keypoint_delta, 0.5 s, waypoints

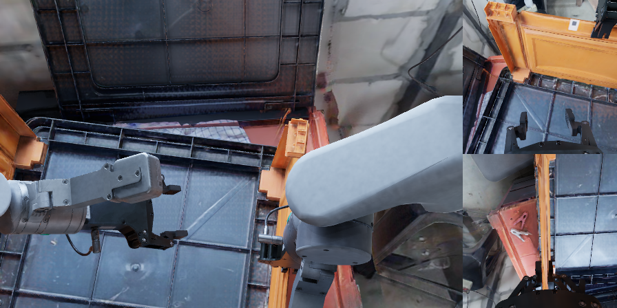R 74 679 191, -4 100 8, -99 -5 12, 6. L -79 685 263, 73 65 22, 17 14 -97, 54. Camera 914, 0 89 45, 100 0 0

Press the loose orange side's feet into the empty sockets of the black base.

R500504489497500499510501498 L500500500501501496499499504
